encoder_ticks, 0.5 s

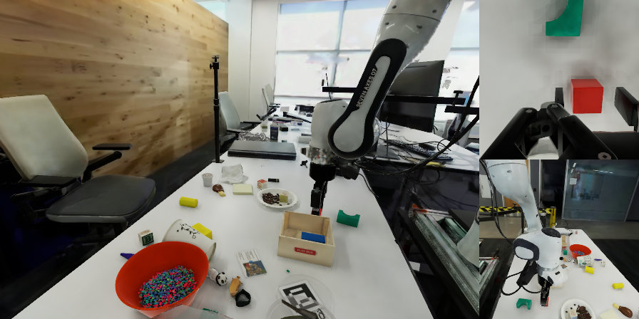R joints -11 14 -5 -152 6 166 -9, 389 -118 32, -3 1 -100, 20 98 0, 57. Camera 441 585 430, 28 -90 -33, -95 -30 1
1922,2213,1995,318,2119,3934,1947,57

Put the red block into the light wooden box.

1905,2226,2010,315,2122,3969,1929,17
